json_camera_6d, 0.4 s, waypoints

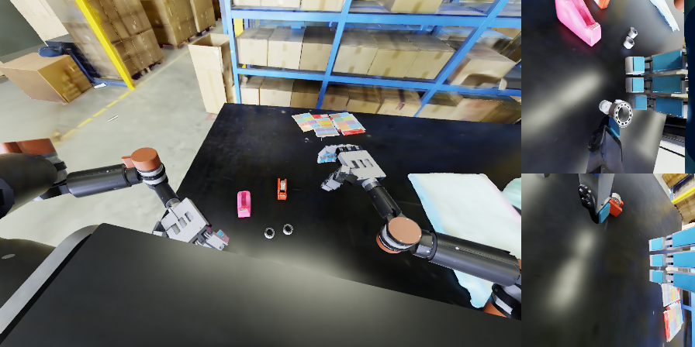R 259 14 661, -15 54 83, -40 73 -56, 99, tips -100 -46 146, -136 -163 144, -109 -182 141, -80 -198 138. L -194 254 571, 24 50 83, 93 13 -35, 27, tips -99 65 136, -98 113 134, -64 116 125, -36 127 116. Base. Head 12 52. Camera 650, -1 -62 -78
{"right": {"position": [0.259, 0.014, 0.661], "rotation": [0.905, 0.413, -0.103, -0.396, 0.731, -0.555], "gripper": 0.099, "thumb": [-0.100, -0.046, 0.146], "index": [-0.136, -0.163, 0.144], "middle": [-0.109, -0.182, 0.141], "ring": [-0.080, -0.198, 0.138]}, "left": {"position": [-0.194, 0.254, 0.571], "rotation": [0.280, -0.857, 0.432, 0.929, 0.130, -0.345], "gripper": 0.027, "thumb": [-0.099, 0.065, 0.136], "index": [-0.098, 0.113, 0.134], "middle": [-0.064, 0.116, 0.125], "ring": [-0.036, 0.127, 0.116]}, "base": [0.000, 0.000, 0.000], "head": [0.201, 0.902]}

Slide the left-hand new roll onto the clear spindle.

{"right": {"position": [0.259, 0.014, 0.661], "rotation": [0.905, 0.412, -0.103, -0.396, 0.731, -0.555], "gripper": 0.101, "thumb": [-0.100, -0.047, 0.146], "index": [-0.135, -0.163, 0.144], "middle": [-0.108, -0.181, 0.141], "ring": [-0.080, -0.198, 0.138]}, "left": {"position": [-0.194, 0.244, 0.586], "rotation": [0.264, -0.912, 0.314, 0.917, 0.137, -0.374], "gripper": 0.025, "thumb": [-0.099, 0.065, 0.136], "index": [-0.098, 0.113, 0.134], "middle": [-0.065, 0.117, 0.125], "ring": [-0.036, 0.128, 0.116]}, "base": [0.000, 0.000, 0.001], "head": [0.202, 0.901]}
